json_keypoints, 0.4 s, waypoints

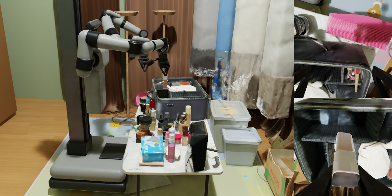R 404 213 286, 13 3 -99, -19 98 0, 36. L 240 409 263, 1 0 -100, -26 97 -1, 90. Camera 494 -1752 829, -10 93 -34, 99 11 0
{"right": {"points": [388.5, 209.3, 404.9, 409.9, 185.5, 286.0, 399.0, 240.0, 286.1]}, "left": {"points": [239.1, 409.5, 382.6, 225.8, 461.8, 262.3, 254.4, 356.1, 263.0]}}

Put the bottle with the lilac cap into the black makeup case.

{"right": {"points": [386.7, 215.9, 285.3, 408.1, 194.8, 166.5, 399.4, 243.4, 166.6]}, "left": {"points": [239.1, 409.4, 382.5, 226.0, 461.7, 262.2, 254.5, 355.9, 262.9]}}
